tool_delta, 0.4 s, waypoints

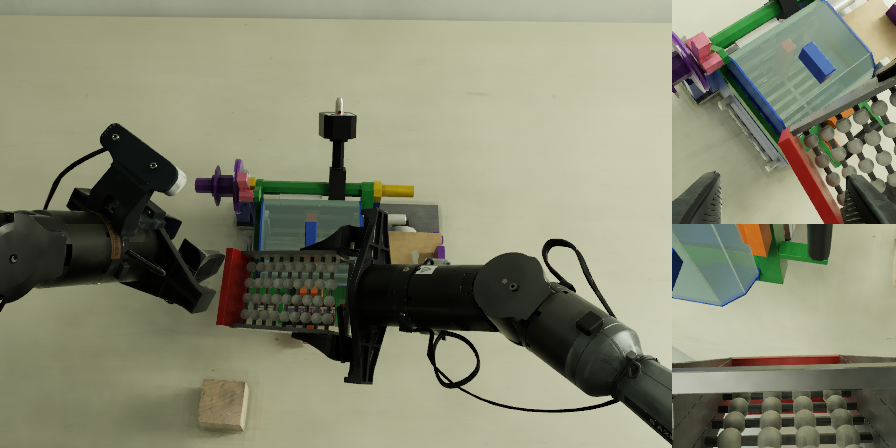R 1 661 225, -77 60 21, -10 21 -97, 80. L -115 603 252, 46 81 36, 76 -15 -64, 54. Camera 849, 3 91 42, 100 -4 0

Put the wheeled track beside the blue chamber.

R499500496500499502459 L489514518487496539524
